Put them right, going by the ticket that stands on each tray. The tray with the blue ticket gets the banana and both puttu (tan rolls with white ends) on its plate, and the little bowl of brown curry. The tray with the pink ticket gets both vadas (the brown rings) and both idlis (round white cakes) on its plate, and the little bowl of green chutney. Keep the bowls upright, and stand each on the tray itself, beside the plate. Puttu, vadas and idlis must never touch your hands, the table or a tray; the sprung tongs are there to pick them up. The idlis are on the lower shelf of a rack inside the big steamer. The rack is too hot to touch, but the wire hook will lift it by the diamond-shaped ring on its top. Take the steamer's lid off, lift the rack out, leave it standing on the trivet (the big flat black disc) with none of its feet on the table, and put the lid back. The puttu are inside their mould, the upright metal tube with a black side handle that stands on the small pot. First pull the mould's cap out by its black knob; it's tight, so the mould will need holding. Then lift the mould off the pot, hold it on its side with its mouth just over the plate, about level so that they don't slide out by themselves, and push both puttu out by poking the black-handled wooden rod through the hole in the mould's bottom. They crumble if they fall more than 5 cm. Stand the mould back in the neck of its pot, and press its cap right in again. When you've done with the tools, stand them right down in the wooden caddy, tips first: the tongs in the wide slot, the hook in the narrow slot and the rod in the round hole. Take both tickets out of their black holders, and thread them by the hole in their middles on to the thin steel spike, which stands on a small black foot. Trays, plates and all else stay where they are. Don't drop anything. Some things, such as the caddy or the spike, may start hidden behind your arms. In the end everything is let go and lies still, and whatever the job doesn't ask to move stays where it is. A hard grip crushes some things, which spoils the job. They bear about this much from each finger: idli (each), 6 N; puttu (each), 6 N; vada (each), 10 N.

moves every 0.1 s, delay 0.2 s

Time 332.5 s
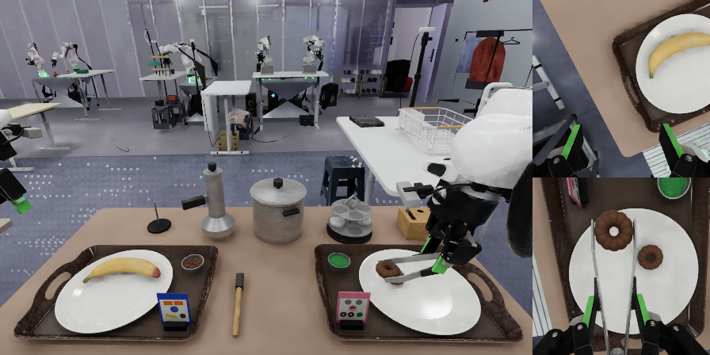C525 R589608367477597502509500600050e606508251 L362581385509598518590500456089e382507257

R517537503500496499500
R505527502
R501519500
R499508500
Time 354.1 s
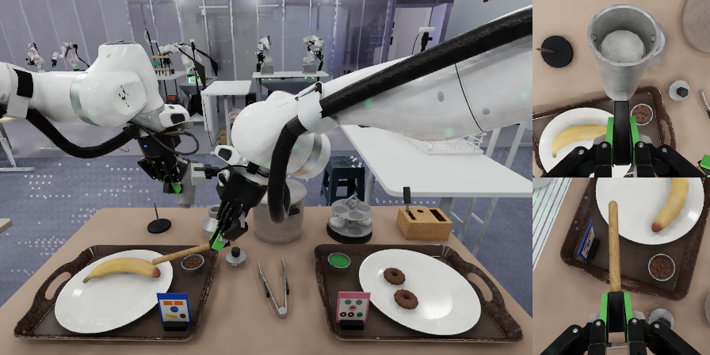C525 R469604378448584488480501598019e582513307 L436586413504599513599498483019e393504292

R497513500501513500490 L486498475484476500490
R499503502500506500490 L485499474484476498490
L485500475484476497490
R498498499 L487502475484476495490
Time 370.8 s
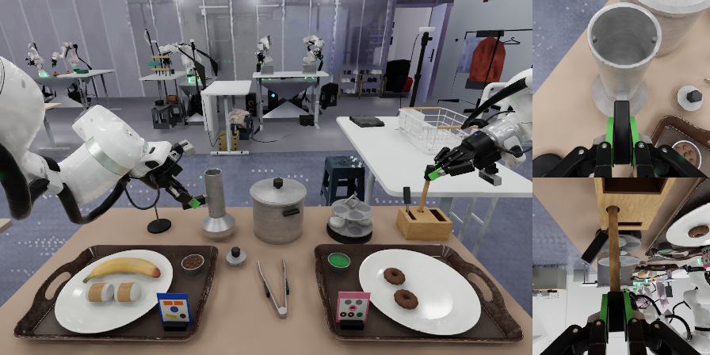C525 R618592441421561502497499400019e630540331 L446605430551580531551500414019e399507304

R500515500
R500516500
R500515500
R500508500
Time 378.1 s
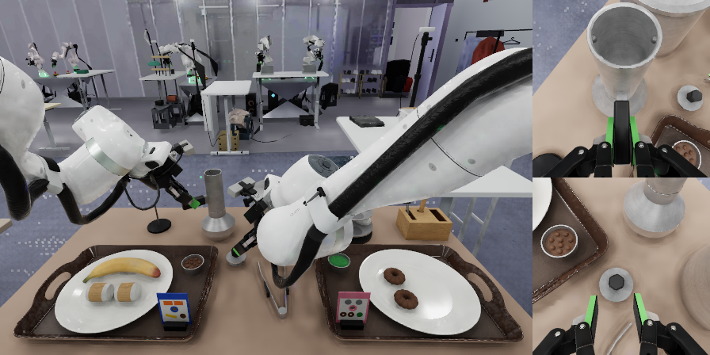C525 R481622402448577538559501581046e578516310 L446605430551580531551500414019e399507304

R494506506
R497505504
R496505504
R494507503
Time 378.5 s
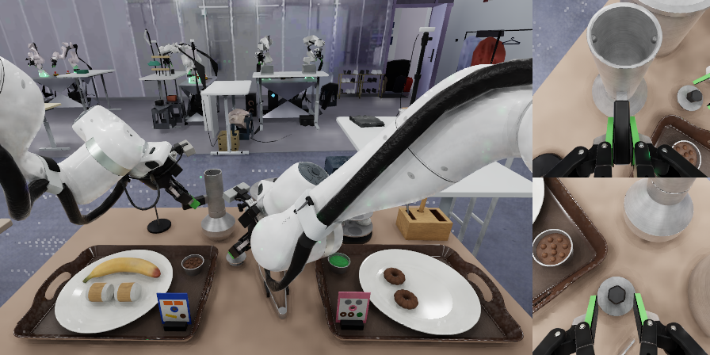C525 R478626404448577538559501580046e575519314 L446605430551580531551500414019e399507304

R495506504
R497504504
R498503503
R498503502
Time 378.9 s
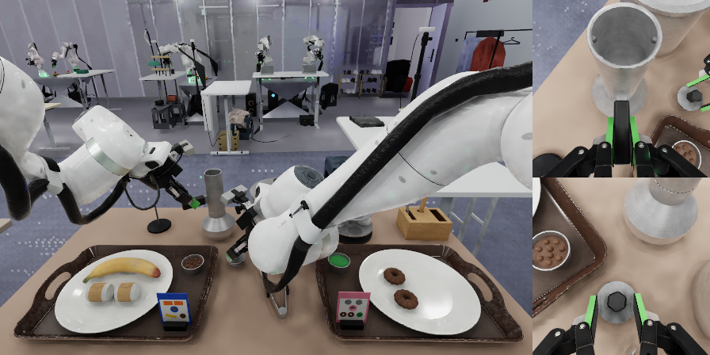C525 R476628405448577538559501580046e574520315 L446605430551580531551500414019e399507304

R498503502
R498502502500500500460
R498501501500500500460
R500500501500500499460
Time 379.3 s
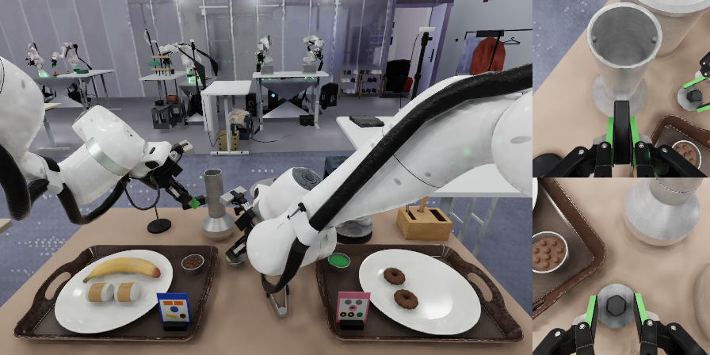C525 R475630406448577537559501580043e573521316 L446605430551580531551500414019e399507304

R500500500500500499468
R500499500500500500476
R501499500500500500476
R501499500500500500477
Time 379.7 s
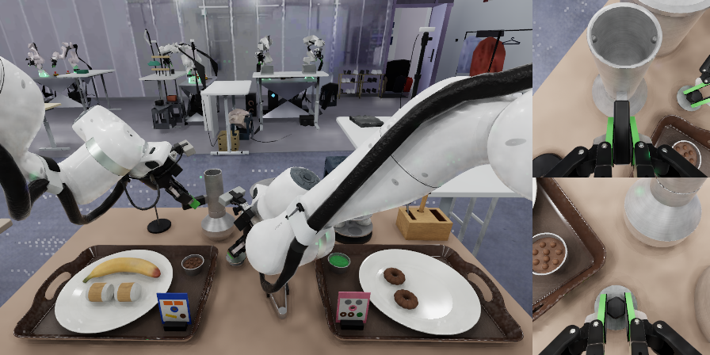C525 R475630406448577537559501581023e572521316 L446605430551580531551500414019e399507304

hold
hold
R500495500
R501490500
R500472502
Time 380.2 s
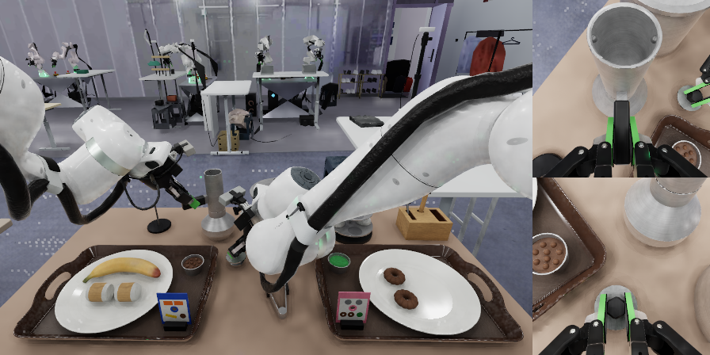C525 R475629406448577537559501581023e573520315 L446605430551580531551500414019e399507304

R499459503
R497443507500499500490
R496438510
R496436516499498500490
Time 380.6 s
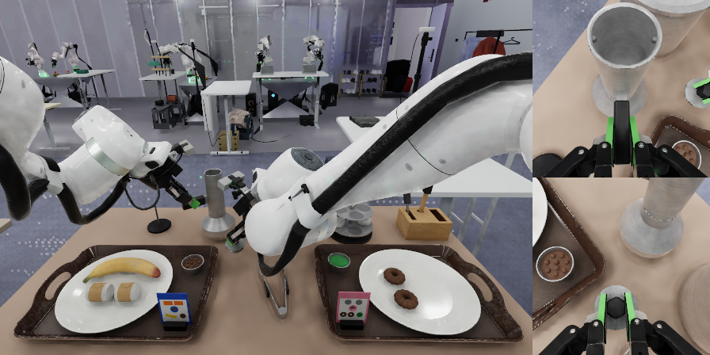C525 R475613408448577538559500581023e576517310 L446605430551580531551500414019e399507304

R496437518499497500490
R493442525499496500490
R491446529499496500490
R488457538499496500490
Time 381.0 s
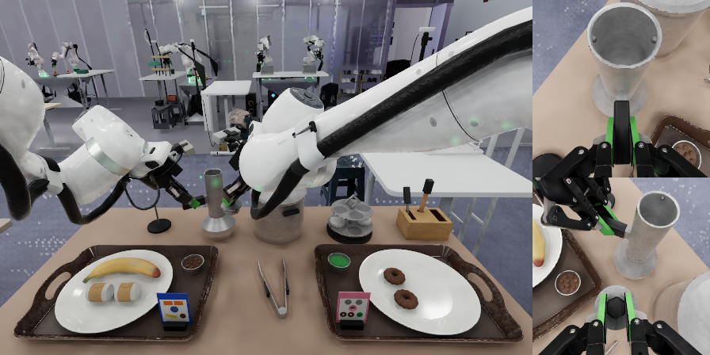C525 R473586415447577536556500583023e578514307 L446605430551580531551500414019e399507304

R487467544500497500490
R488483537
R490490526500498500490
R496496510
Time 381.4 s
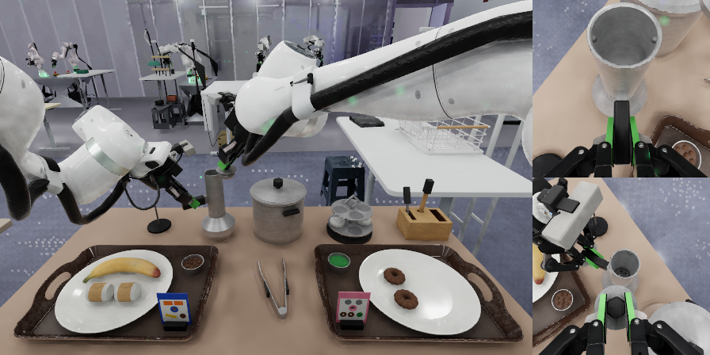C525 R469572431445577534553500585023e576519315 L446605430551580531551500414019e399507304

R499497503
hold
hold
hold
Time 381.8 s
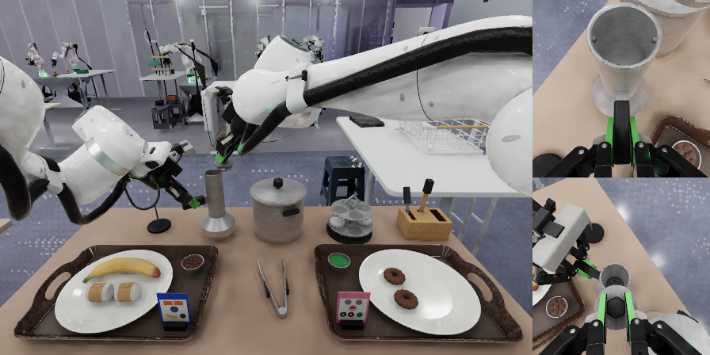C525 R468571433445577533552500586023e574522319 L446605430551580531552500414019e399507304

hold
R497501503
R494502505
R486503510
R481504513
R480505513
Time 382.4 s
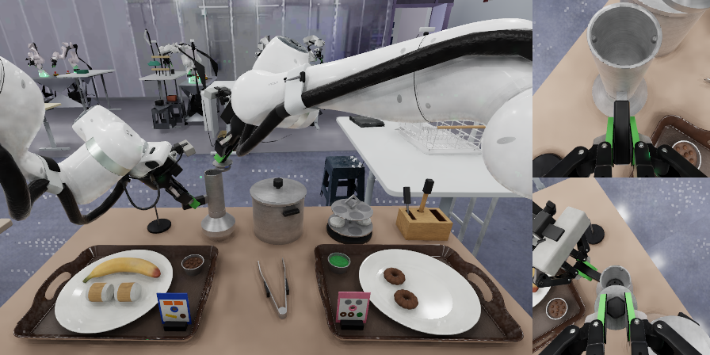C525 R466572435445577533552500586023e572525321 L446605430551580531552500414019e399507304

R483506511
R491507507
R495508504
R499509502
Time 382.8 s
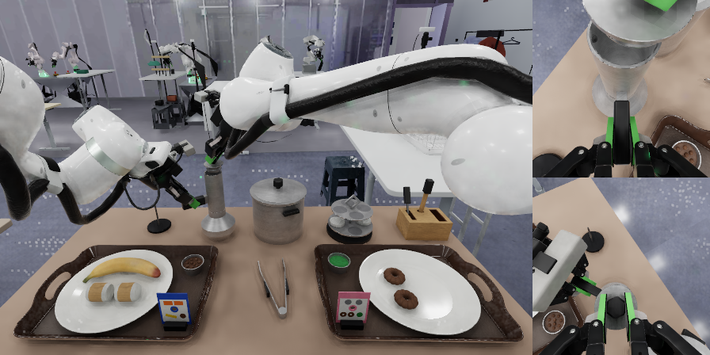C525 R459575439445577533551500586023e568530326 L446605430551580531552500414019e399507304

R499510502
R499512501
R499512501
R500511500
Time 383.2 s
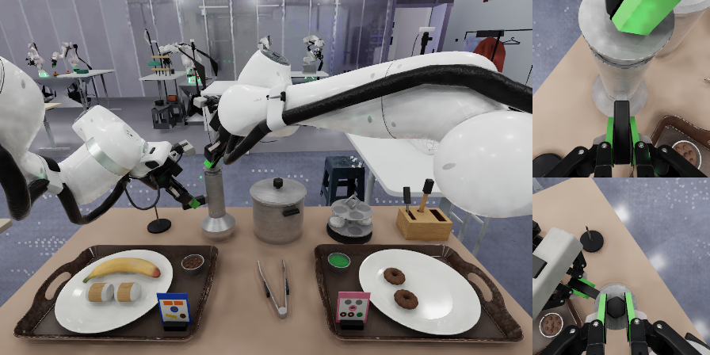C525 R459578439445576533552500586023e567532327 L446605430551580531552500414019e399507304

R500510500
R500508500
R500511500
R500513500
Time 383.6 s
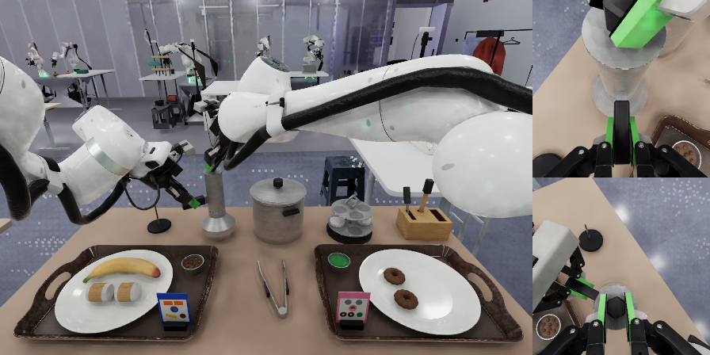C525 R459580439445576534552500585024e567532327 L446605430551580531552500414019e399507304

R500515500
R501517499
R501517499
R501517499
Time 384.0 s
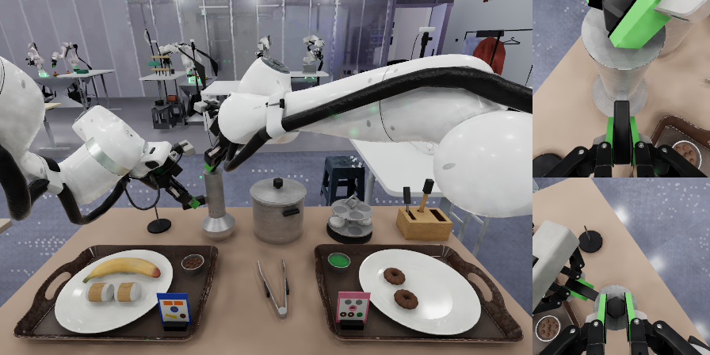C525 R458580440444576534552499585023e568532327 L446605430551580531552500414019e399507304

R501516499
R501517499
R501516499
R501516499
R501517499
R501517499
R501513499
R501510500
R501509500
R501506500
R501503500
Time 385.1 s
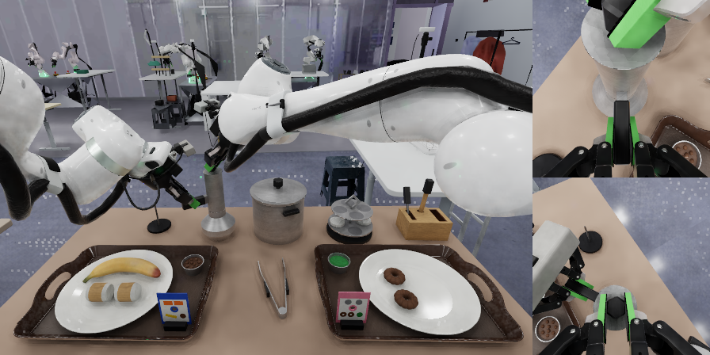C525 R458580440444576534552500585023e568532327 L446605430551580531552500414019e399507304

R501502501
R500502501499500499527 L500500500500500499526
R500502501499500499527 L500500500500500499526
R500502501500500500527 L500500500500500499526
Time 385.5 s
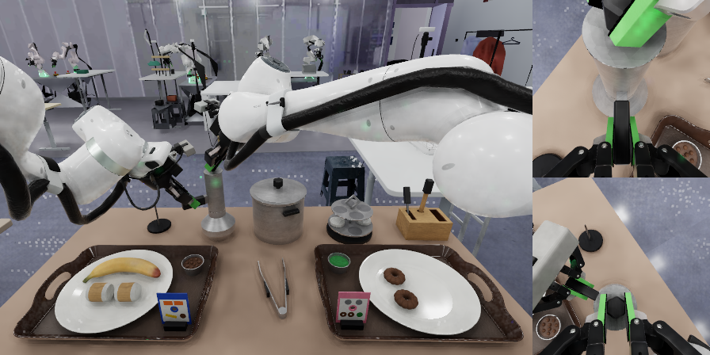C525 R459580439445576533552500586023e567532327 L446605430551580531551500414019e399507304

R499500501500500500518 L499501500500500500517
R499501500500500500507 L500501500500500500509
R500501500
hold
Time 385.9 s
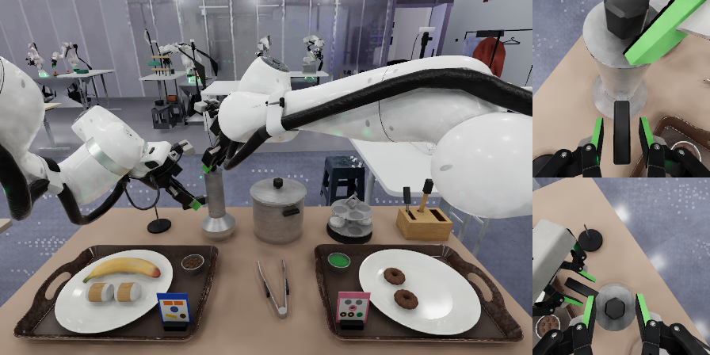C525 R459581440445577533552500586050e567532327 L447605430552580531551500414045e399507304

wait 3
R502496498 L497496499
R505492497 L495492497
R513483491 L487483492
R519477486 L481478487499499501500
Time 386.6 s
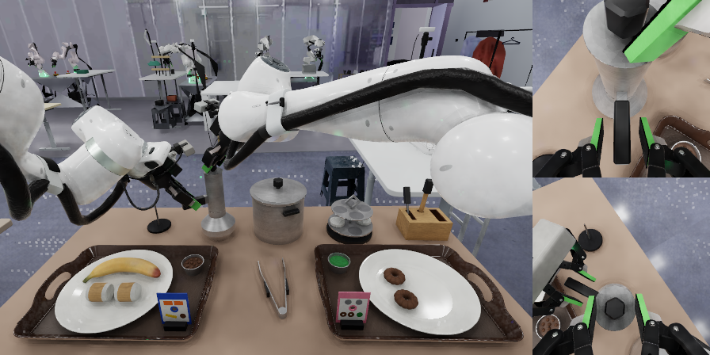C525 R459579440445577534552500585050e568530326 L446604430552579532551500414046e398507302

R524484477499503500500 L469476481497497502500
R525496471499506500500 L462479477495495503500
R526519461501511499500 L452485472493492505507
R527530454501514499500 L447488470492490506507
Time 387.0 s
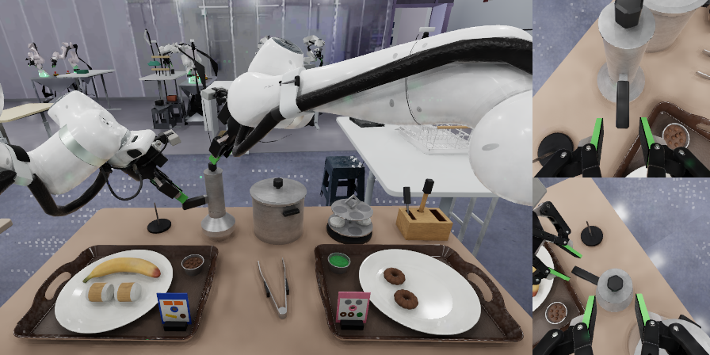C525 R468573432447577535556501583050e574522317 L435595424549581531555499417046e392504293

R528538450502516500500 L444490468492490507515
R527537452502517500500 L444490468492490507510
R527535456503516500500 L444490468492489507518
R525533457503514500500 L445490469492489507511
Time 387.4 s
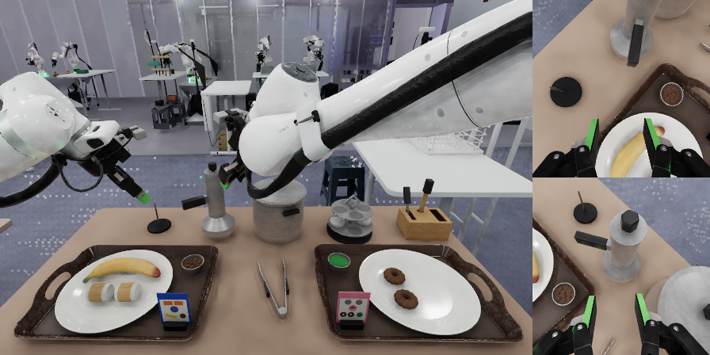C525 R478586413456577547572500569050e579511300 L412590412538588528567495426063e385503279

R523529462502513501500 L445490469493489507518
R522527465502512501500 L445490469493488507510
R519524468503512501505 L445490468494488507514
R520525468503511501505 L445490468494489507505
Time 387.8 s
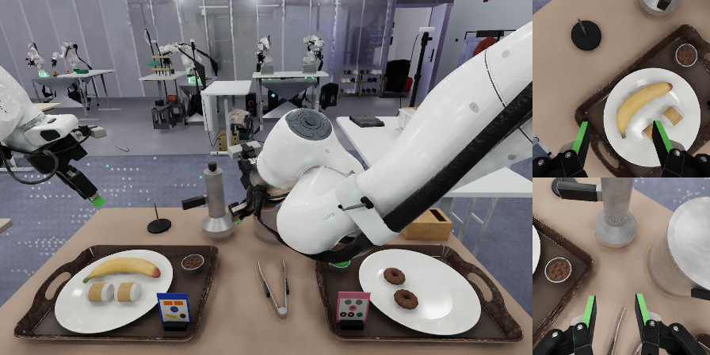C525 R487599397466575556584498554050e583507289 L388586400525594524579495439083e383504268

R521526466503512501500 L450491471495489507505
R522527464503512502500 L454491475496490506500
R523528461504513502500 L468494483497493505500
R524531459504514502500 L479496488497496503500
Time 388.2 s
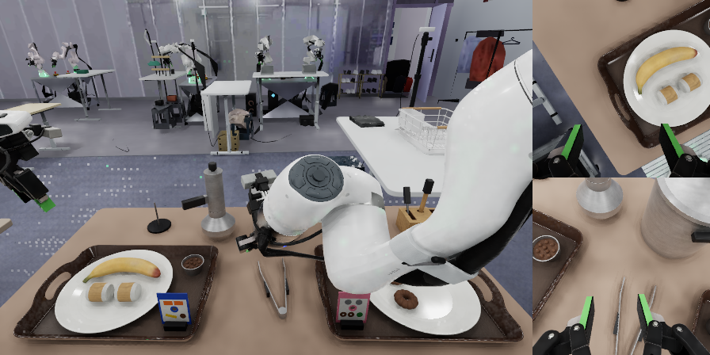C525 R494610383475573564592498539055e585506282 L367582388512597520588499453089e383506260

R524531459504513502500 L492499495
R522529460504512502500 L497499498
R518520472504509502500
R512513482503506501500
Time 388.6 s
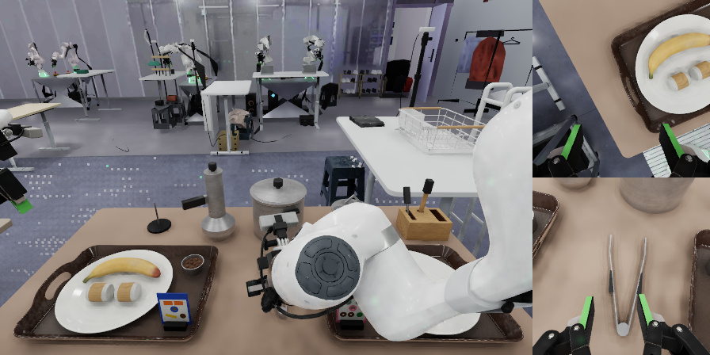C525 R503623366485569571598500521055e586505275 L362581385509598519590500456089e384506258

R505504494501503501500
R503502498
hold
R502501499
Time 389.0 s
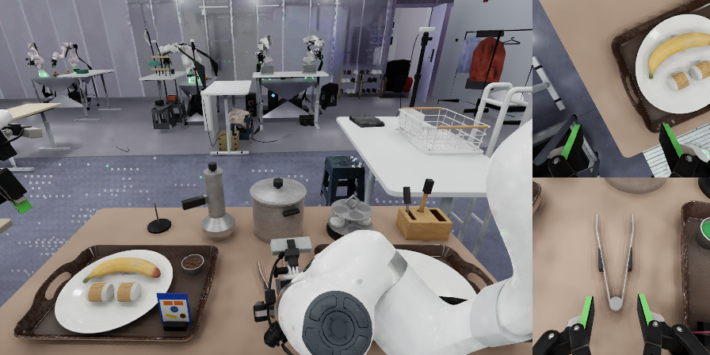C525 R506626362488567574599501516055e586505272 L362581385509598518590500456089e384506258

R502501499
R502501499
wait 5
R500503503
R499506507
R498512513
R496514515500500499500
R496513514
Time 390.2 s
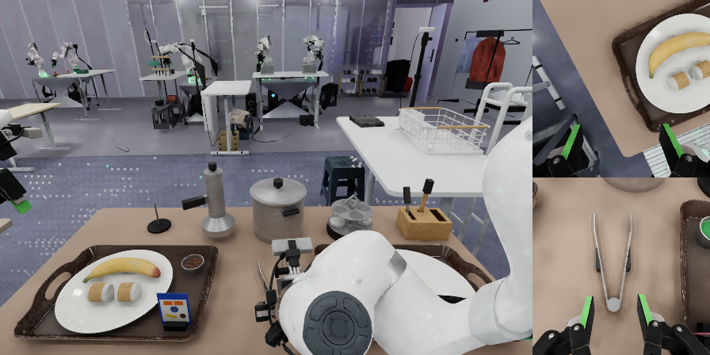C525 R506628363488567573599500515055e585505275 L362581385509598518590500456089e384506258

R497507508
R498505507
R499505506
R497506507
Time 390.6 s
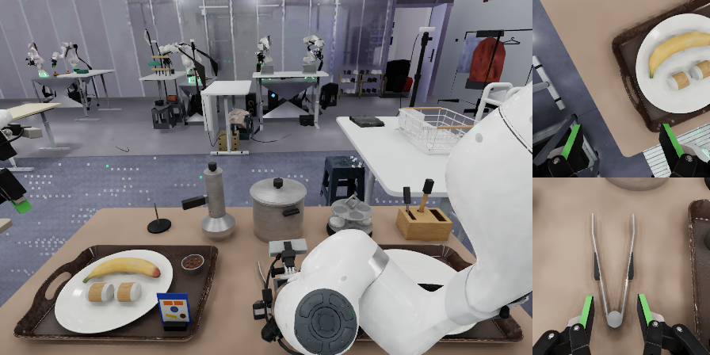C525 R506632367489567573599499515055e582506282 L362581385509598518590500456089e384506258

R497506507
R498506507
R499504505
R499503504
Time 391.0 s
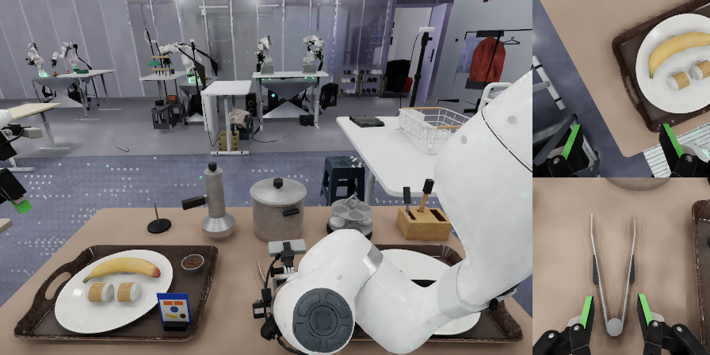C525 R505634370489567573599499515055e581507285 L362581385509598518590500456089e384506258

R498502503
R499503503500501500477
R499502503500501500477
R499501502500500500480
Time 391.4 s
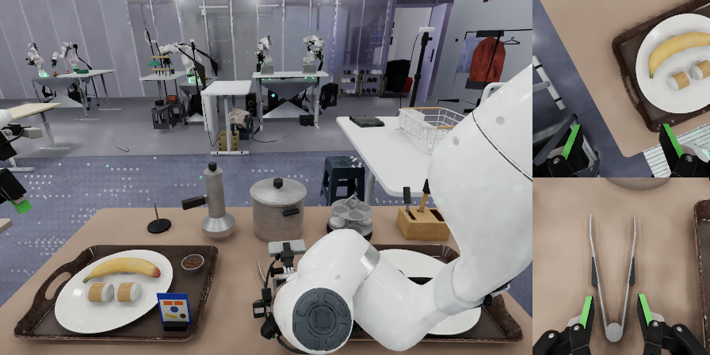C525 R505635371490567573599499515051e581507287 L362581385509598518590500456089e384506258

R499501501500500500491
hold
hold
hold
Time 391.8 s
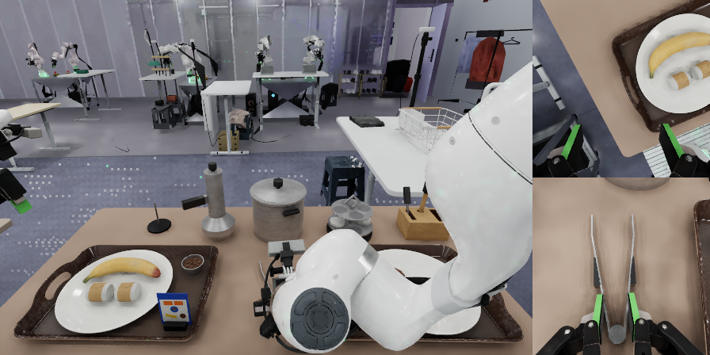C525 R505635371490567573599499514032e581507287 L362581385509598518590500456089e384506258

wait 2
R500495500497500500500
R500489501494500499500
R501478503488501498500
R501478504490501498500
R501476504489502498500
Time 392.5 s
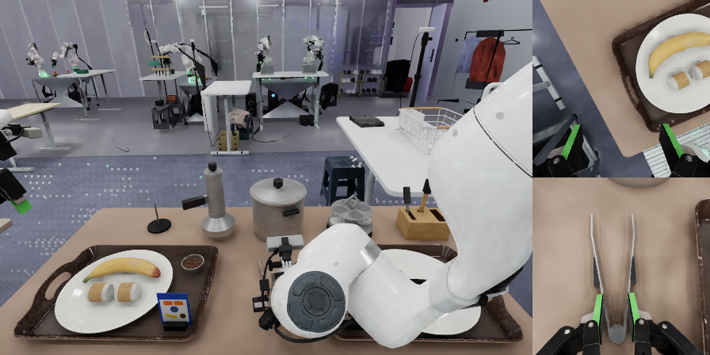C525 R505632372491573568599499513032e582507285 L362581385509598518590500456089e384506258

R502483502491502499500
R505473509491510499500
R510465514491518499500
R514466521493526499500
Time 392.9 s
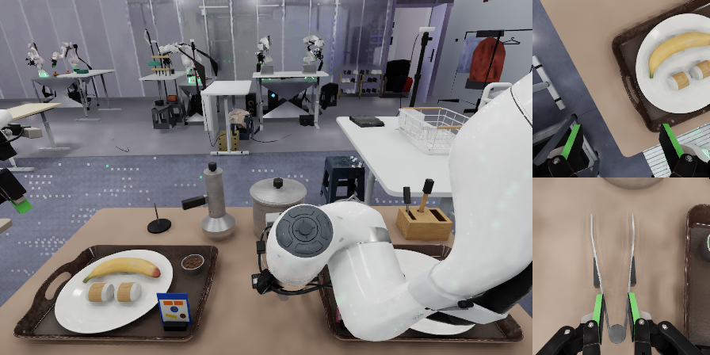C525 R507624375496582558600500506032e584506281 L362581385509598518590500456089e384506258

R517472526497531501500
R524486534500533500500
R525492538499532500500
R526501542499525500500
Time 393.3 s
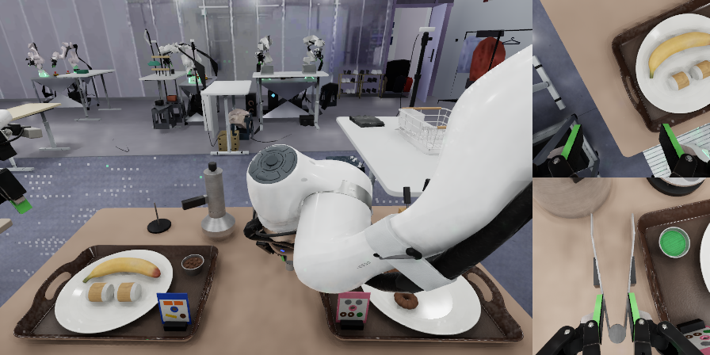C525 R515613385519585549593500463032e584507284 L362581385509598518590500456089e384506258

R525508542500518501500
R519511530501509501500
R512506519
R501499506
